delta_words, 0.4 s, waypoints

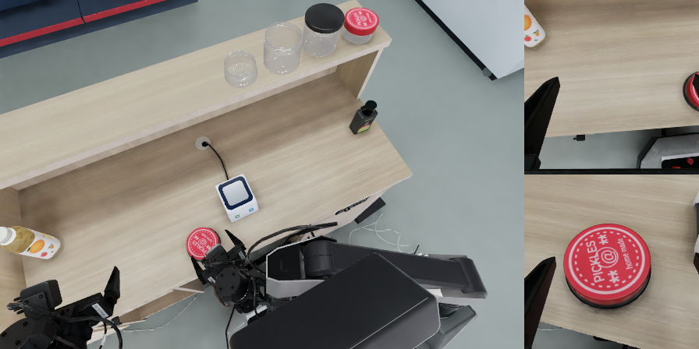R -137 772 135, -60 38 70, 76 1 64, 105. L -345 587 31, -29 58 76, 93 -1 36, 106. Camera 846, 0 91 41, 100 0 0

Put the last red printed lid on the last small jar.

R left 7 down 7 near 10 tipaway 1 ccw 1 open 1 L open 1
